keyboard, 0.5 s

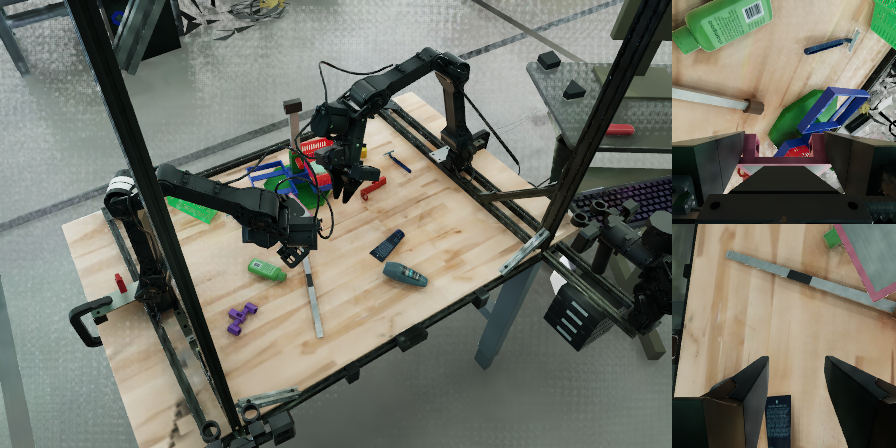R 13 853 861, -17 83 -54, -57 36 74, 31. L -144 897 797, -2 71 70, -69 -51 50, 66. Camera 1036, 0 74 67, 100 0 0

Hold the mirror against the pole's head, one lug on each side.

R> a11 f7 s55 k1 q1 l3 x1 L> d16 f9 s10 i2 e8 j7 x41
